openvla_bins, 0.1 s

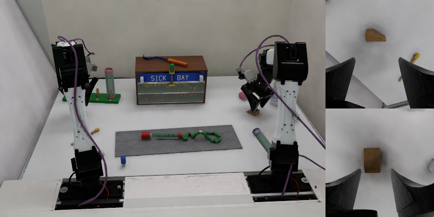R 407 -8 1443, -22 65 73, 78 -34 53, 58. L -350 -36 1385, 15 63 76, 90 24 -37, 84. Camera 822, 0 -84 -55

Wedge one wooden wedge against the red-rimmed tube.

128 128 128 128 128 128 154 128 128 128 128 128 128 224
